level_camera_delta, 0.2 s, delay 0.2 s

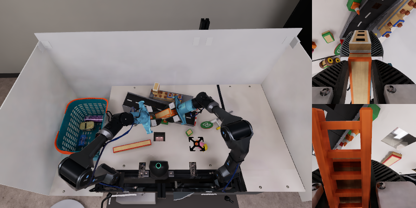R 44 889 514, -73 68 4, 28 35 -89, 32. L -6 807 466, 63 64 44, -27 -35 90, 31. Camera 1006, -2 83 56, 100 2 0

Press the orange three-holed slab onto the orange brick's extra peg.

R501501500500499499518 L501500500500501500469
